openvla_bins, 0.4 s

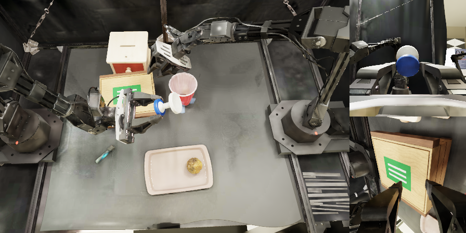R -72 -148 822, -69 39 60, 71 21 68, 34. L -41 -22 609, 87 -21 -45, -1 90 -44, 44. Camera 818, -1 -43 -90

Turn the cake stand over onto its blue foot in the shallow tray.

128 128 128 128 128 127 139 128 128 128 128 127 129 116
